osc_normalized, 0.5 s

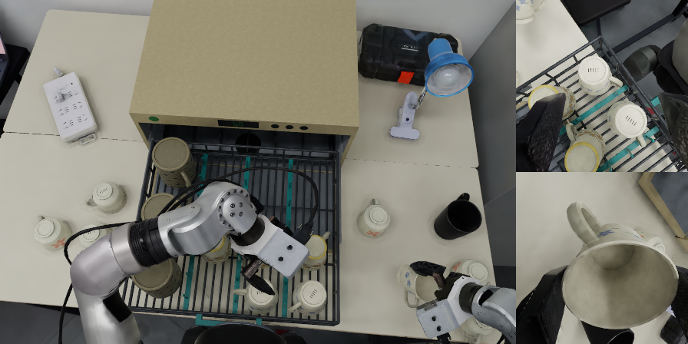R 228 -319 144, 34 38 -86, 67 54 51, 66. L 203 -52 275, -37 -52 -77, -82 57 1, 68. Camera 78 -20 958, 40 3 -92, 7 -100 0

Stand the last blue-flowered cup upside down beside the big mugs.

[0.049, 0.219, 0.391, 0.319, -0.437, 0.117, -0.20, 0.089, -0.165, 0.347, -0.342, 0.385, 0.172, -0.62]
